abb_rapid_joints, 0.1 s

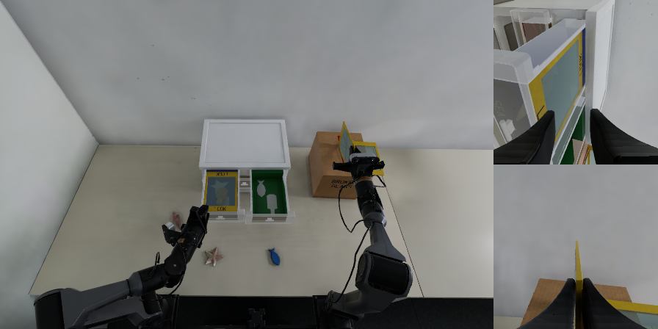R joints -17 89 -54 -31 -31 22, 474 -375 325, 100 -2 -6, -2 -100 8, 4. L joints -62 57 -28 -92 -42 -20, 257 140 262, 91 -25 -34, 34 -1 94, 26. Camera -100 12 1055, 57 -1 -82, 1 -100 2
T_ROB_R: MoveAbsJ [-16.8,88.8,-54.1,-31.2,-31.1,21.9], vmax, fine, tool0;
T_ROB_R: g_MoveTo 3.9;
T_ROB_L: MoveAbsJ [-61.5,56.8,-27.5,-91.8,-42.5,-19.6], vmax, fine, tool0;
T_ROB_L: g_MoveTo 26.1;

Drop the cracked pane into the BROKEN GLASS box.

T_ROB_R: MoveAbsJ [-18.7,97.5,-57.0,-21.9,-43.9,18.0], vmax, fine, tool0;
T_ROB_R: g_MoveTo 0.0;
T_ROB_L: g_MoveTo 27.2;
